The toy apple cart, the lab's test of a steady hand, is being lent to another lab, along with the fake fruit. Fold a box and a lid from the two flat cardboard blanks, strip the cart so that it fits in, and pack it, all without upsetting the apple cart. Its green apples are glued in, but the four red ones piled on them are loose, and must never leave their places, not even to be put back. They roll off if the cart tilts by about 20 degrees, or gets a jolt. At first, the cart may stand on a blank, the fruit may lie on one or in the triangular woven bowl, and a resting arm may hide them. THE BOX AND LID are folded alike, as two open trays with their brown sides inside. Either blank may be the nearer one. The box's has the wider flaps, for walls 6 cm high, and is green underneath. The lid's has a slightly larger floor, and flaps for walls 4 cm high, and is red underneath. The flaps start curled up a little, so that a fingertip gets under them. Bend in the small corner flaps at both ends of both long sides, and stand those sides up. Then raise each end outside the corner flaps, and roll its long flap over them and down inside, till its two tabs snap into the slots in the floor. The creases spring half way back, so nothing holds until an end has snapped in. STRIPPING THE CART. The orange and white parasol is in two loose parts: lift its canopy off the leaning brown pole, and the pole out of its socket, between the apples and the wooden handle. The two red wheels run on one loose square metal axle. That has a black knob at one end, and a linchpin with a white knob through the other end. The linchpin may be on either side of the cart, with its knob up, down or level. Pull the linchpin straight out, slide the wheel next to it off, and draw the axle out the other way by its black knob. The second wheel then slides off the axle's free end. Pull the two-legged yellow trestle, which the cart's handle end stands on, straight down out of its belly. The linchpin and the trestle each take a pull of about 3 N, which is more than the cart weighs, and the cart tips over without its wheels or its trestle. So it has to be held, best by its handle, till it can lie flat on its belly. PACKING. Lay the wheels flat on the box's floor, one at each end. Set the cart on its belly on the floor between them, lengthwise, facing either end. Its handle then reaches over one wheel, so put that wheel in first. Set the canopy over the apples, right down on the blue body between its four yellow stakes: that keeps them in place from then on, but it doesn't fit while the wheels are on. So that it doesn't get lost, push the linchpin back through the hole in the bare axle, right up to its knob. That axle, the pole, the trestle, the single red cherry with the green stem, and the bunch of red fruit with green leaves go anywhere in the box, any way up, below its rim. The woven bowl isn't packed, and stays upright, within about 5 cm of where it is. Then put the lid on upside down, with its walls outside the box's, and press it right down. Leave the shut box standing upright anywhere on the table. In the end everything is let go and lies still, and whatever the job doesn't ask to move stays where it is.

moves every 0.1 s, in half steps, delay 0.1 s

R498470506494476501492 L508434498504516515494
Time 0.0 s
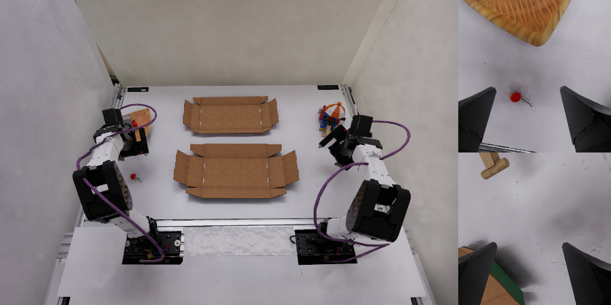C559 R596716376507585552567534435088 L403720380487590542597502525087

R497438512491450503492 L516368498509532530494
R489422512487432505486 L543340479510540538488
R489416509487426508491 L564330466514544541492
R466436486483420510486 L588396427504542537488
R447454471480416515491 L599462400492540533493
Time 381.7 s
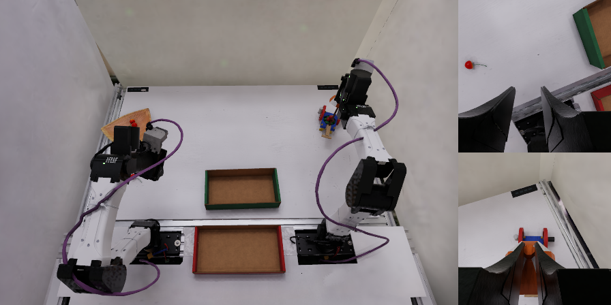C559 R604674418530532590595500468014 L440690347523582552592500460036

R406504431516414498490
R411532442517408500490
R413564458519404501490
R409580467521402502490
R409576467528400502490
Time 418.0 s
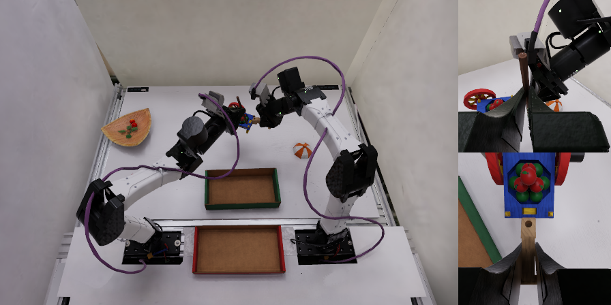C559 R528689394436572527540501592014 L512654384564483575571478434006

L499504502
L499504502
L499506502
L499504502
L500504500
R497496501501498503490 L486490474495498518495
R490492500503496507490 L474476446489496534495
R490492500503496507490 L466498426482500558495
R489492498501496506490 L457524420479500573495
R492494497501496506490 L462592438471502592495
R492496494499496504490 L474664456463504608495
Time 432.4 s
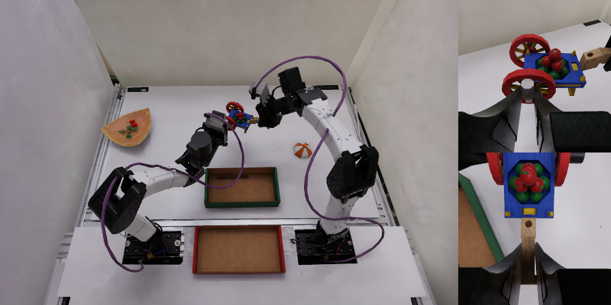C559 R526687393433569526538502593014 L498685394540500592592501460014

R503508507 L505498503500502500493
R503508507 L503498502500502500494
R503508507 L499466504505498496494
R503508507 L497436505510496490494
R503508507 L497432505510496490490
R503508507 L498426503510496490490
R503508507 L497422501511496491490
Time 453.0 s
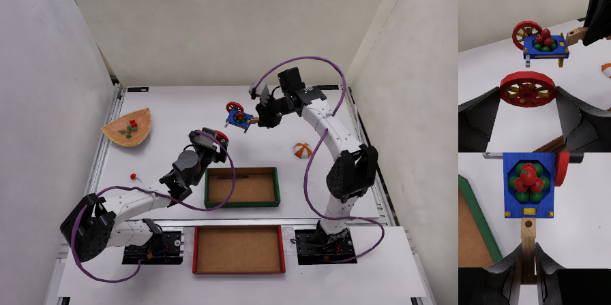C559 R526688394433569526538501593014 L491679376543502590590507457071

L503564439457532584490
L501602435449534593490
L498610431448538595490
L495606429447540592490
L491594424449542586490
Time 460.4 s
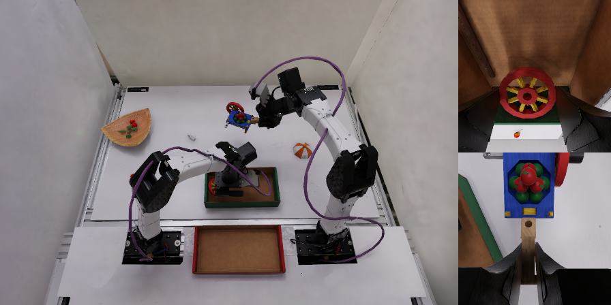C559 R526688394433570526538502592014 L490732346501600500500500400072

L516534501
L514528500
L511524498
L509522497
L508520496
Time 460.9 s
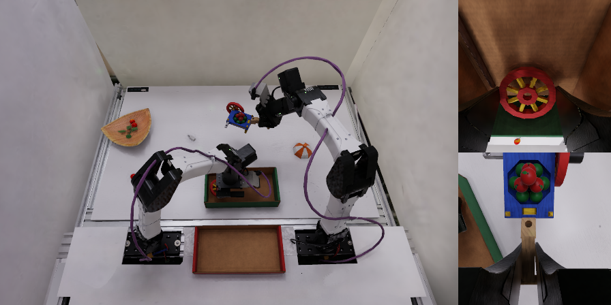C559 R526688394433570526538502592014 L491733347503600501501501400072

L501518496498498503490
L493518496497500505490
L493518496496500507490
L495518494496500507490
L496516495497500505490
L498516496
L498516496
L498516496
L498516496
L498516496
L498512496
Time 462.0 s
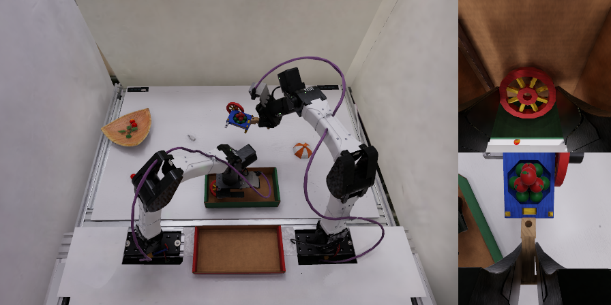C559 R526688394433570526538502592014 L491734347502600501501501400072

L498512496
L498512496
L498512496
L498512496
L498512496
L498512496
L498512496
L498512496
L498512496
L498512496
L497512498
L497512498
L497512498
L498512496
L498512496
L498512496
L497512498
L497512498
L497512498
L498512496
L498510496
L498512496
L497512498
L497512498
L497512498
L498512496
L498512496
L498512496
L497512498
L497512498
L497512498
L498512496
L498510496
L498510496
L498512496
L497512498
L497512498
L497510498
L498512496
L498512496
L498510496
L497512498
L497512498
L497510498
L498510496
L498510496
L498512496
L497512498
L497510498
L498510496
L498510496
L498512496
L497512498
L497510498
L498510496
L498512496
L498510496
L497510498
L497510498
L497510498
L498510496
L498510496
L498512496
L500514500
L505516503500500500490
L507518504
L508522503
R503488507505502496490 L508522503501500498514
R505476513512504493490 L508522503501500498511
R505478513511504495490 L507518504501500498508
R508476513511502495490 L510500507
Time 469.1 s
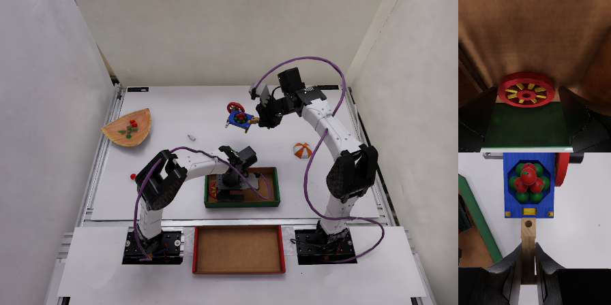C559 R527689394435571528539500592014 L490738346500600499501499400082

R500500500500500500490 L500500500500500500500
R500500500
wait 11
R500500500
hold
hold
hold
hold
hold
hold
L508452506504500493500
L517402514509500487500
L515370513509500487500
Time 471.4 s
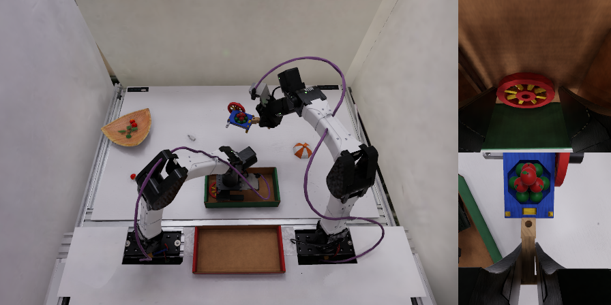C559 R527689394435571527539501592014 L490737346499600498501498400081

L518346512510500485500
L507340504509500487500
L493350496506500492500
L487384491501500498493
L486410493498498503493
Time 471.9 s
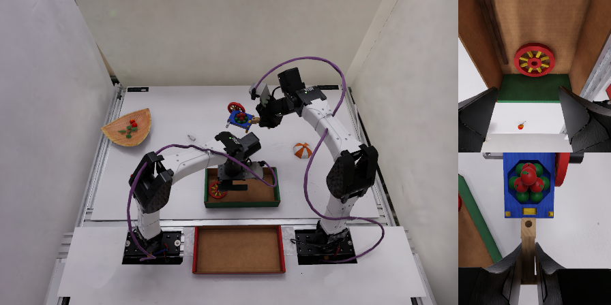C559 R527689394435571527539501592014 L494715349504600502501502400080

L491420503520490489488
L497418515541480475492
L509424530557472459488
L522416546569466445492
L542422563571462435488
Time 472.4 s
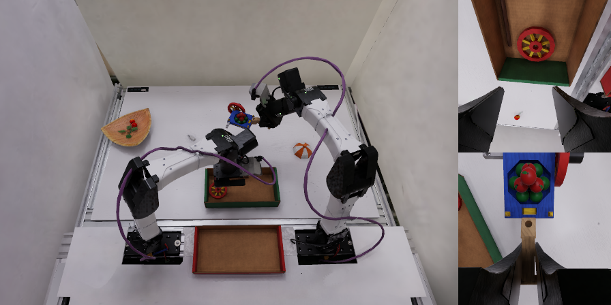C559 R527689394435571527539501592014 L491707348511598516510515402061

L549434574570456429492
L554440580568454425488
L558436583568454421492
L564422584568452414488
L565412585567452408492
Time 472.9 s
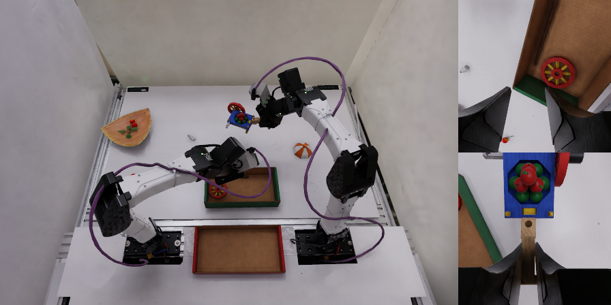C559 R527689394435571527539501592014 L496708356531581550538537415045

L564404584565452401488
L559398584562452397492
L559404584559454395492
L558408583558454394500
L556404581556456388500
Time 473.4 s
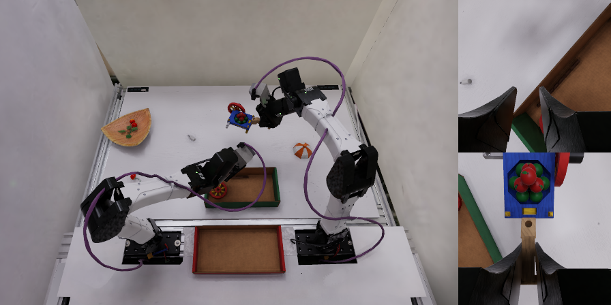C559 R527689394435571527539501592014 L503708367543548576571534438031

L550406580555456387500
L544388581550462394500
L539364585547466399500
L537364571538480419500
L529376556529490440500
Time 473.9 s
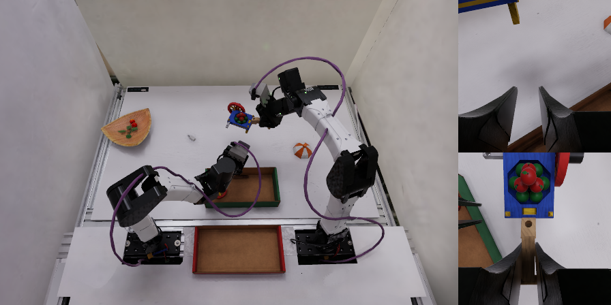C559 R527689394435571527539500592014 L511708378542516589589511456031

L520388542523494455500
L511404530519494465500
L508422520516496472500
L506430516514496476500
L500448514511496483500
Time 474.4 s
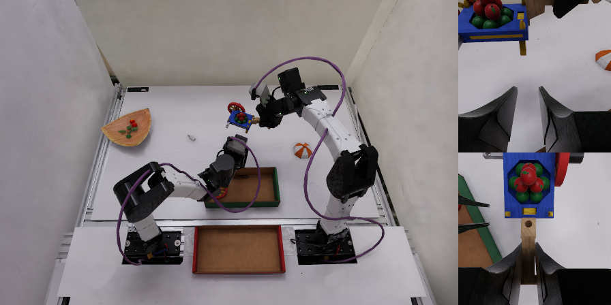C559 R527689394435571527539500592014 L513702381541507591591504459031

L493464510510496490500
L493464510508496491500
L493462510510496490500
L493460510510496490500
L493460510510496490500
L493460510510496490500
L493460510510496490500
L493460510510496490500
L493462510510496490500
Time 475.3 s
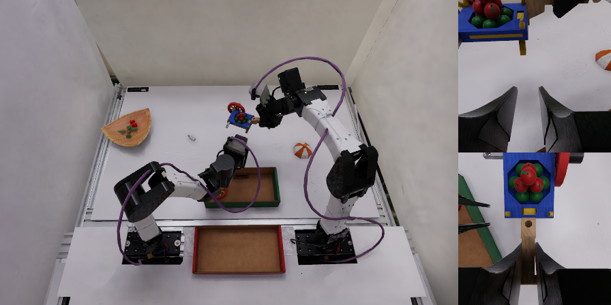C559 R527689394435571527539500592014 L513702382541507591591504459031

L494464508508496491500
L497470505507498493500
L499474502506498495500
L499476502504500493500
L499478502503498495500
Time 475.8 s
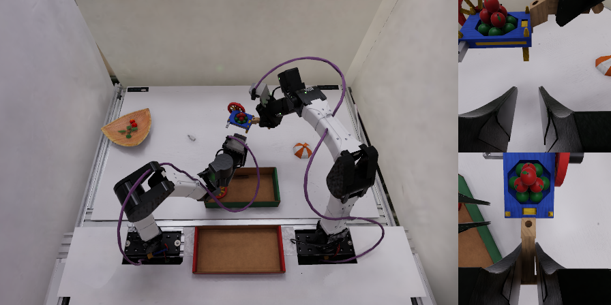C559 R527689394435571527539500592014 L513700382540504591591503459031

L499480502
L499480502
L499480502
L500480500
L499480502
L499480502
L499480502
L499480502
L499480502
L499480502
L499480502
L499482502
L500486500
L501490503
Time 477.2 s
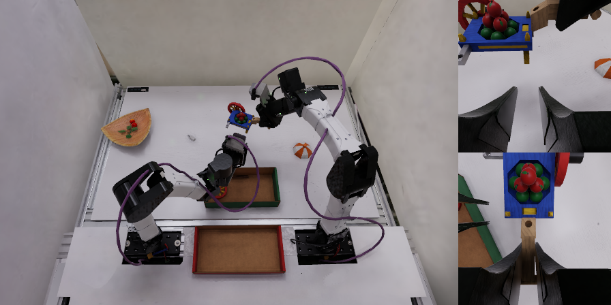C559 R527689394435571527539500592014 L513699382540503591591503459031

L501492503
L502492501
L502492501
L502492501
L502492501
L502492501
L502492501
L502492501
L502492501
L502492501
L503492499
L503496499
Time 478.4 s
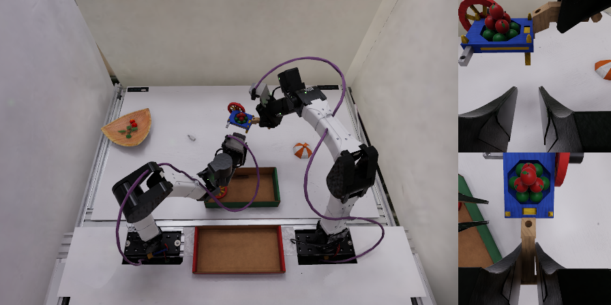C559 R527689394435571527539500592014 L512698383540502592592502460031

hold
hold
hold
L510492514502502497500
L518482527504502493500
L520484535503502492500
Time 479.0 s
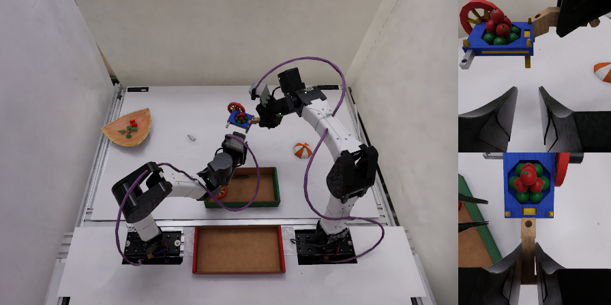C559 R527689394435571527539500592014 L513695384539500592592501461031

L517502536
L515528527
L513538516494506505500
L513536509494506505500
L512530503495506504500
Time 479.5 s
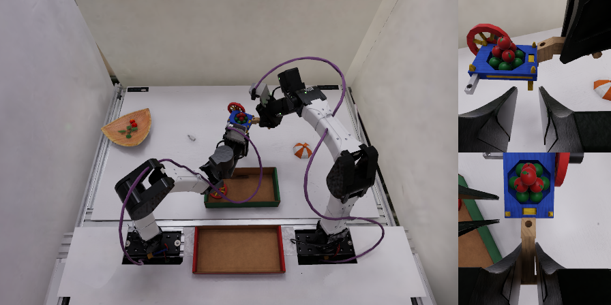C559 R527689394435571527539500592014 L514692389538496593593499462031

L511530502495506504500
L507538500494504505500
L506544499493504507500
L504550498492504509500
L501556496492504512500
L501558496492504512500
L501558496492504512500
L501556496492504512500
L501554496490504510500
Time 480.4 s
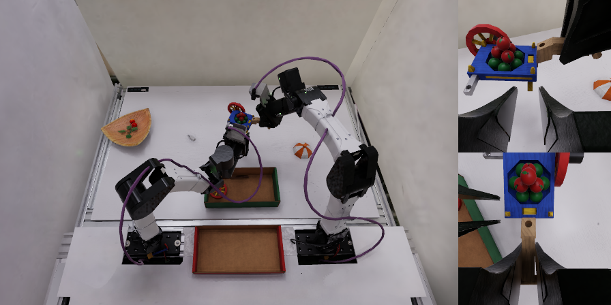C559 R527689394435571527539500592014 L514692389538496593593499462031

L499554494490504510500
L499552494490504510500
L499554494492504512500
L499554494492504512500
L499554494492504512500
L499554494492504512500
L499554494490504510500
L499548497492504509500
L501532498496504507500
L503518499
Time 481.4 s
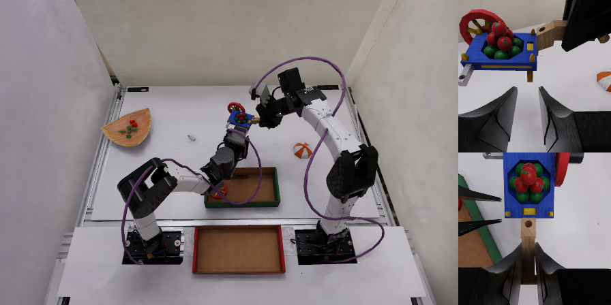C559 R527689394435571527539500592014 L514697388539500592592501461031

L500516500
L500516500
L500516500
L500516500
L500516500
L500516500
L500514500
L499514502
L497508501
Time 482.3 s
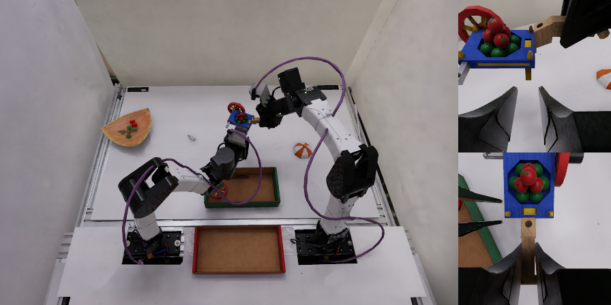C559 R527689394435571527539500592014 L514698388540501592592501460031

L497504501
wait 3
L508488513501500498500
L518476524503500495500
L522474532503500495500
L524474536503500495500
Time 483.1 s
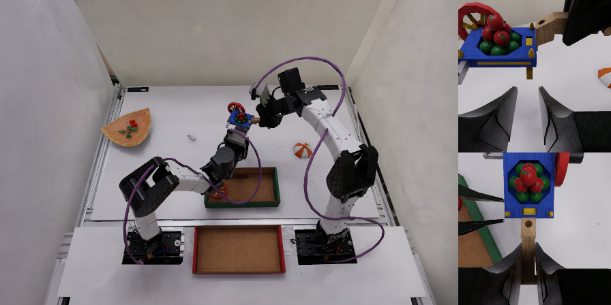C559 R527689394435571527539500592014 L515698390539501592592501461031

L524480533
L520486531
L519490522
L516490518
L514488515
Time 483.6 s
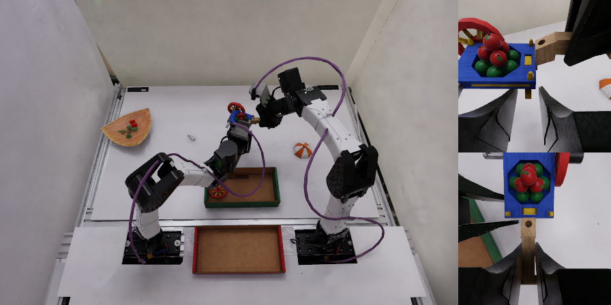C559 R527689394435571527539500592014 L517697395539500592592501461031

L513488513
L509486511
L509486508
L510484507
L508490506500502500500
L507496504
L503500502499502502500
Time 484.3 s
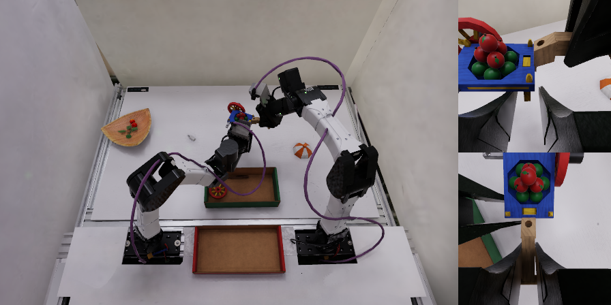C559 R527689394435571527539500592014 L518697396540500592592501460031

L502506501498500503500
L500508500
L500506500
L500506500
L500508500
L500506500
L500506500
L500506500
L500506500
L500506500
L500506500
L500504500
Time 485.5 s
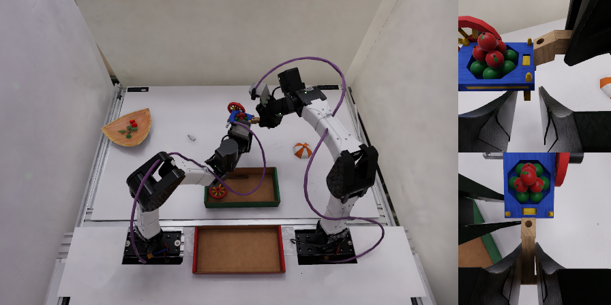C559 R527689394435571527539500592014 L518698396540501592592502460031

hold
hold
hold
L502494501501500498482
L503490502502500497482
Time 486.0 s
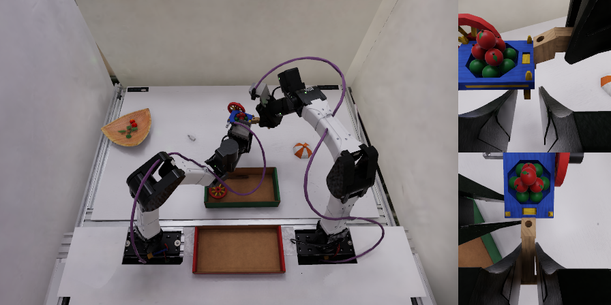C559 R527689394435571527539500592014 L518699395540502592592502460026

L503490502502500497475
L503490502502500497487
L503490502502500497493
L503490502502500497494
L503490502502500497494
L503490502
L503490502
L502494501
L500498500
L500506500
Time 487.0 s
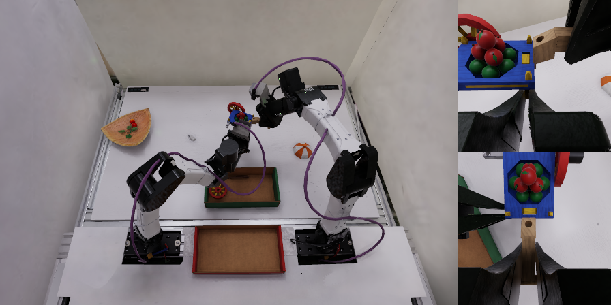C559 R527689394435571528539500592014 L518699396540502592592502460007

L500512500
L500518500
L498524499
L497530498
L495538497
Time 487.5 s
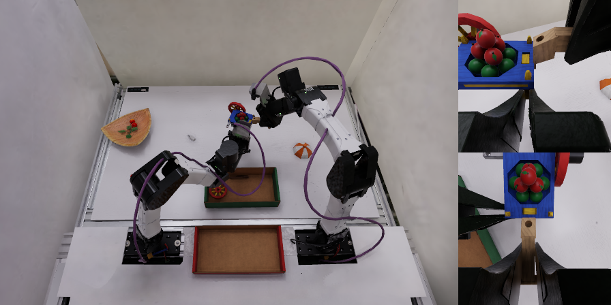C559 R528689395436571528540499592014 L519699396540498592592500460007

R497498498 L493536496
R495498497 L492542494
R495498497 L490548493496500507494
R495498497 L490554493493500507494
R495498497 L490554493493500507494
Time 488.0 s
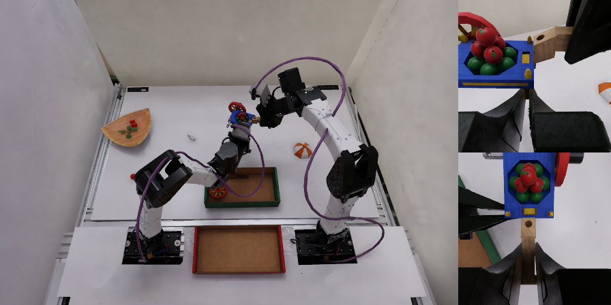C559 R528689395436571529540499592014 L519699397540494591592498460007

R495498497 L488554492490500510494
R495498497 L488552492489500512494
R495498497 L488552492488500514494
R495498497 L488552492488500514494
R495498497 L487558491487500515494
R497498498 L487564491485500519494
R497498498 L487564491485500519494
R497498498 L487562491486500517494
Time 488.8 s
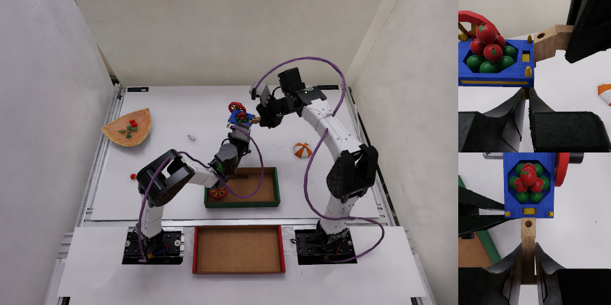C559 R528689395436571529540499592014 L519700397540493591591498460007

R497498498 L488560492486500517494
R497498498 L488554492487500515494
L488552492488500514494
L488550492488500514494
L488550492488500514494
L488550492488500514494
L490550493488500514494
L490548493488500514494
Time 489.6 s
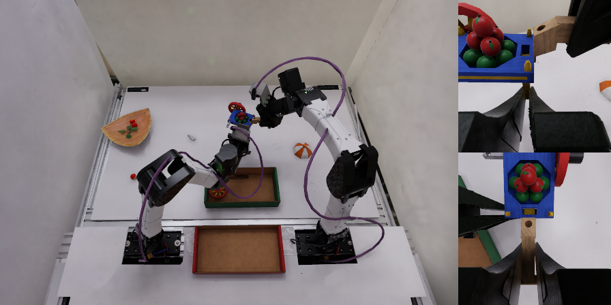C559 R527689394435571527539501592014 L518702396540496592592499460007

L490542493489500512494
R508502510504506493490 L495522494496500507494
R511502512506506492490 L495510494
R511504512506506492490 L495508497
R514504515506508492490 L495508497
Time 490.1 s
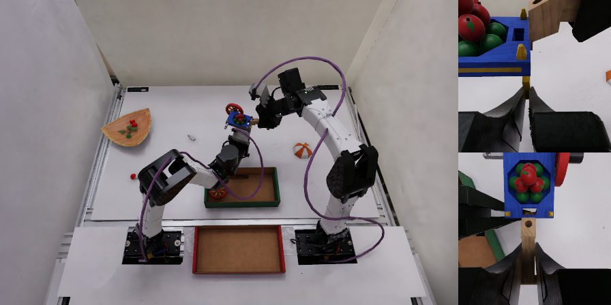C559 R526688393432569524537503593014 L518707396540501592592502460007

R513502513506508492490 L495506497
R514502515506508492490 L495506497
R514502515506508492490 L495504497
R514504515506508492490 L496504495
R513504513506506492490 L495504497
R513504513506506492490 L495504497
R513502513506508492490 L495504497
R513502513506508492490 L495504497
R514504515506508492490 L495504497
R514502515506508492490 L495504497
R514502515506508492490 L497500498
R513502513506508492490 L498496499
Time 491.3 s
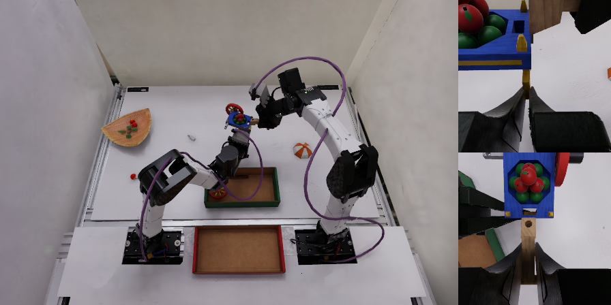C559 R526688393432569524537503593014 L517709395540502592592502460007

R513502513506508492490 L500494500
R514502515506508492490 L500494500
R504498505501502498490 L490470479504498493494
R495492494499496504490 L483444457509496487494
R493492493 L470444424509496487494
R495492497 L465430399511496483494
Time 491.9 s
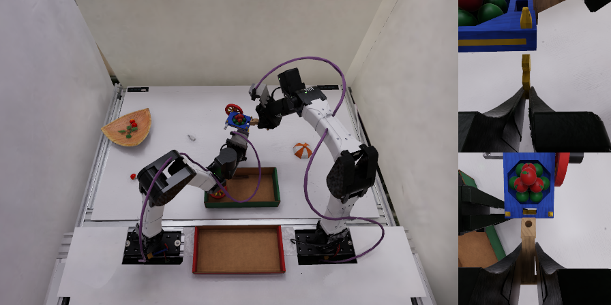C559 R525688392430568522535506594014 L514711391539505592592504460007

R501496503 L467436400508498488494
R504496505 L464454415504498498494
R508502510504504493490 L466452436495498521494
R513506513506506492490 L467452446487498544494
R513506513506506492490 L462458443479502566494
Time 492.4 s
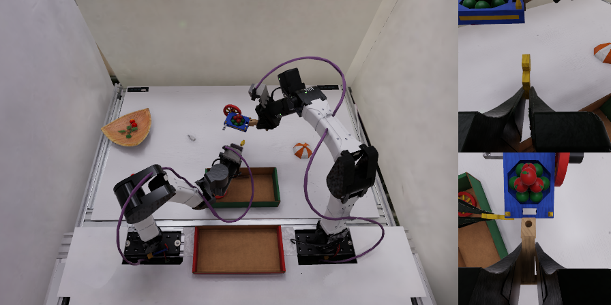C559 R525688391429567521534507594014 L508703375541507591591508458007

R513504513506506492490 L459472436475504580494
R511504512506506492490 L450500435470506593494
R511504512506506492490 L438524431468506604494
R513504513506506492490 L430538428468510611494
R513504513506506492490 L422538426470512612494
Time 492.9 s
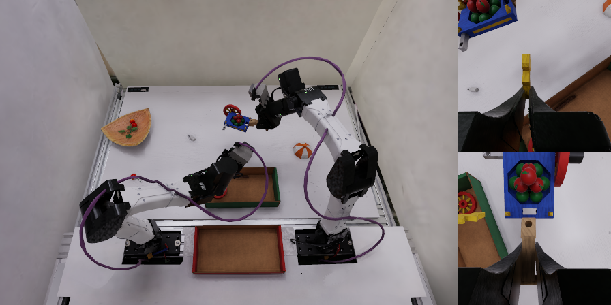C559 R525688391429567521534507594014 L505697365539534586579536450007

R511504512506506492490 L420526426473518610494
R513504513506506492490 L419518428477520608494
R513504513506506492490 L420528433483524607494
R513504513506506492490 L422538437486528606494
R511504512506506492490 L429554452489526594494
